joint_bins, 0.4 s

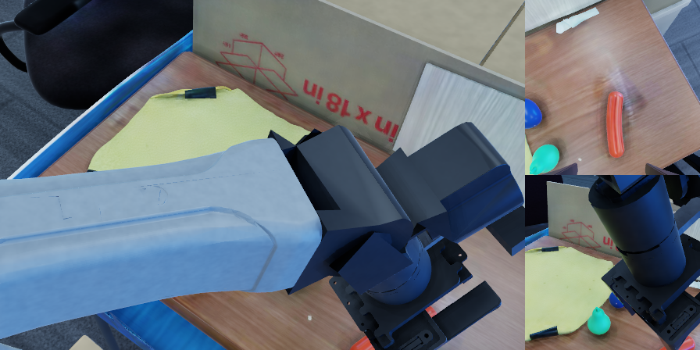R joints -30 70 53 -46 -3 -5, 223 -123 105, 42 -18 -89, -41 -91 -1, 74. Camera 0 -162 591, 48 36 -80, 61 -80 0

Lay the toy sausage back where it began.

129 128 127 128 129 128 254
